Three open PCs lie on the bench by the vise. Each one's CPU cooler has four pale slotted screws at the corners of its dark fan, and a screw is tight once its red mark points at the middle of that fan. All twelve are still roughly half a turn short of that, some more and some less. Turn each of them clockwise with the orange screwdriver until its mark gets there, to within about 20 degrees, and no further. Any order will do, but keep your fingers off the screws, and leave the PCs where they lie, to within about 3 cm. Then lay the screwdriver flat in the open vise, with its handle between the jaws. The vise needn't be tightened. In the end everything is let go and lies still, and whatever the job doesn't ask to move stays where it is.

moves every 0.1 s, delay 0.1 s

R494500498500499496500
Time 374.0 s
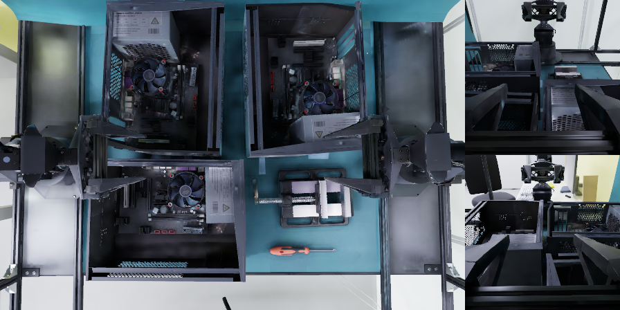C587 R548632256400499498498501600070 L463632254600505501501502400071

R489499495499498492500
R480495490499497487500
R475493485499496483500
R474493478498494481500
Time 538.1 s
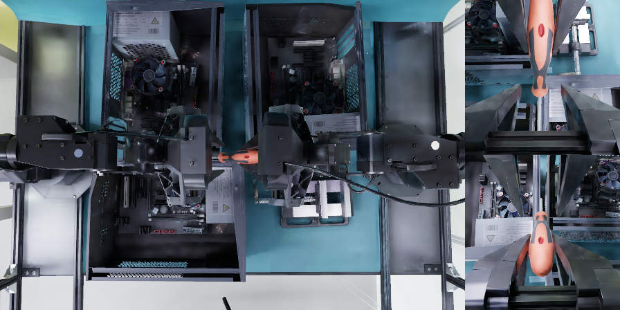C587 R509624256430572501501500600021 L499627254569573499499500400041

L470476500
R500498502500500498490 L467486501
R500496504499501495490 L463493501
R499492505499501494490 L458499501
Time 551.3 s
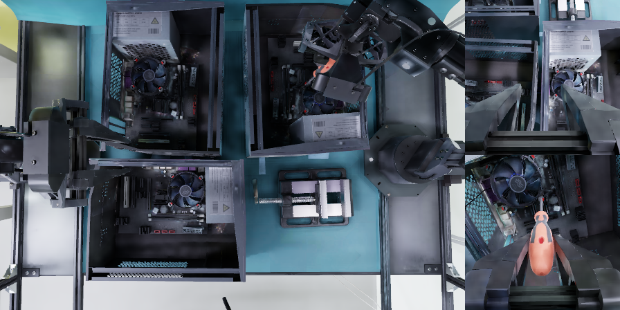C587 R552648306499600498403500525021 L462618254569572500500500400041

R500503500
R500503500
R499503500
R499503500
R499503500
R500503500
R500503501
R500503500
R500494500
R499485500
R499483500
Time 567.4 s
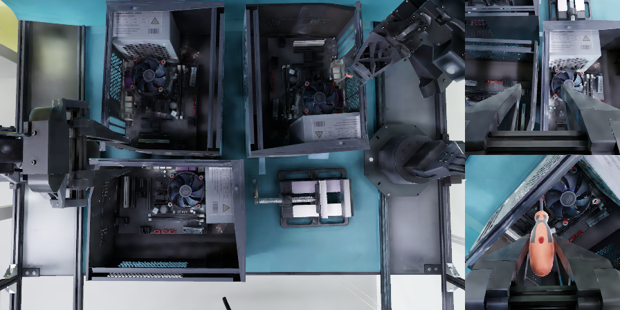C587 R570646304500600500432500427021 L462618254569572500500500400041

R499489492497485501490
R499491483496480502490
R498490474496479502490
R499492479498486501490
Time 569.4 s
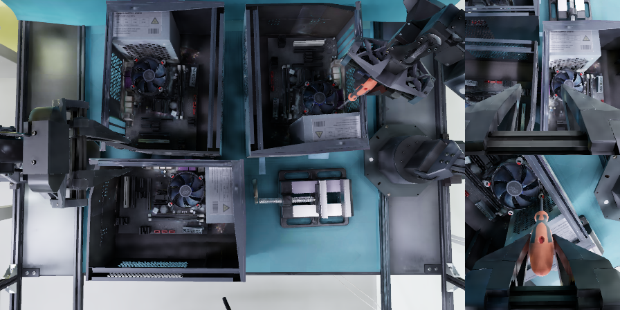C587 R572644290500600491594497465021 L462618254569572500500500400041

R500499498500440506490
R500499498500441506490
R500499498500441506490
R500499498500441506490
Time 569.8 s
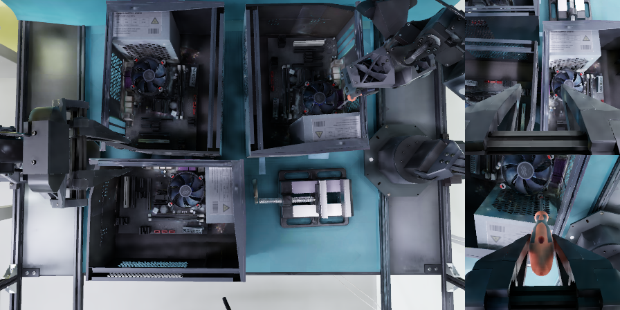C587 R573644291499600491591505541021 L462618254569572500500500400041

R500500498500441506490
R500500498499441507490
R500500498499441507490
R499499498499441507490
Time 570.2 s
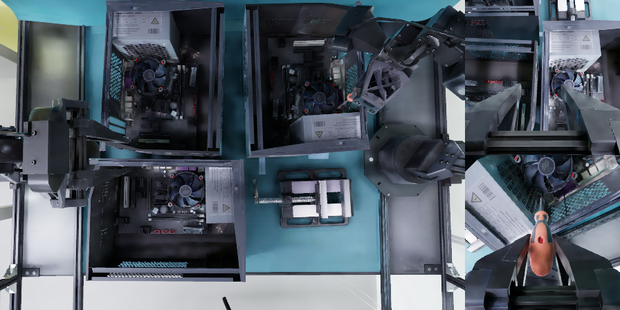C587 R573645292499600490536509593021 L462618254569572500500500400041

R499499498500441507490
R499500498500442507490
R500500498499441506490
R500500498499441506490
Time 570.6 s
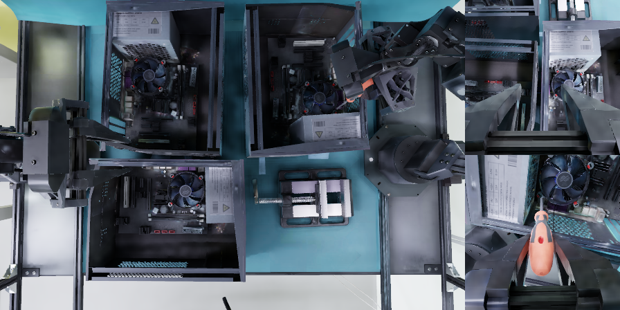C587 R572645292499599490460509591021 L462618254569572500500500400041

R500500498499441506490
R499501498499463504490
R499503498499486502490
R499503498499497501490
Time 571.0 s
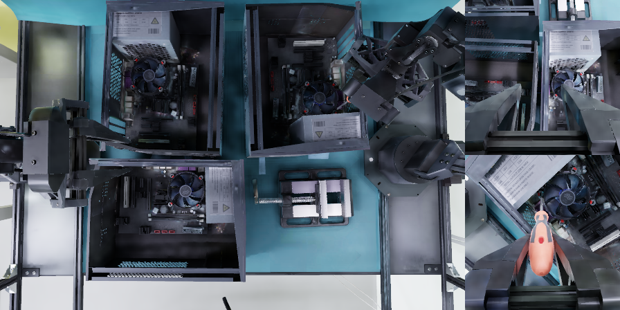C587 R571646292499599490420506560021 L462618254569572500500500400041

R500502497
R500501497
R500500497
R499500497
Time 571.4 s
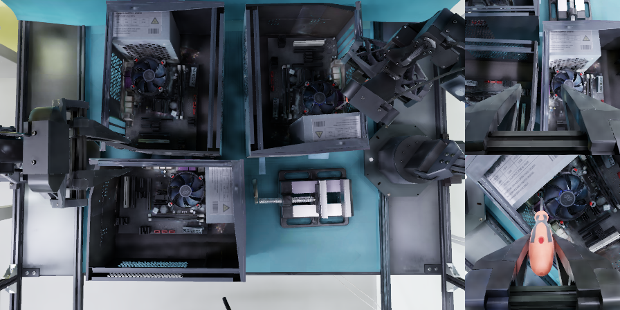C587 R571646292499599489420506560021 L462618254569572500500500400041

R499499498
R500499498
hold
hold
hold
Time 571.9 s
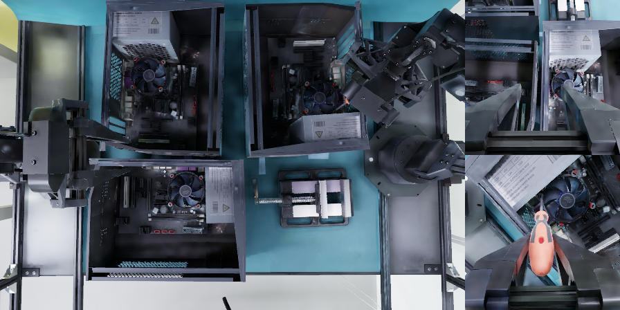C587 R571646292499599489420506559021 L462618254569572500500500400041

R500502498
R501505498
R500504499
R500502500
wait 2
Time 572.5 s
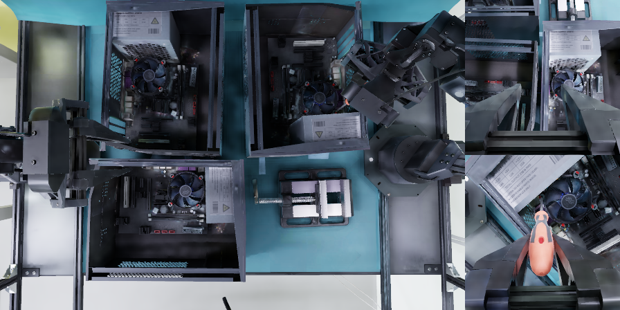C587 R571647292499599489420506559021 L462618254569572500500500400041

hold
R500501500
R499502500
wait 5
R500500499500499499490
R499500498
hold
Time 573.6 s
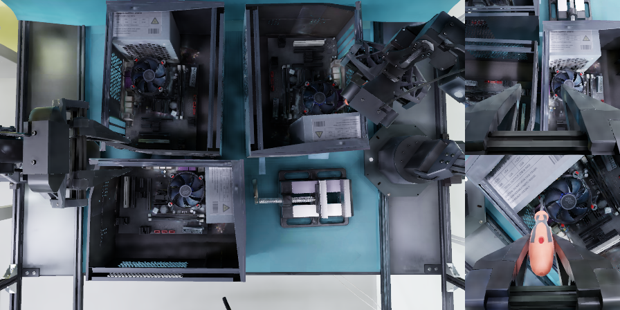C587 R571648291499599489420506559021 L462618254569572500500500400041

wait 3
R501500502
R501500503
R500500503
R500501502
R501500502
R500500502
R500500502
hold
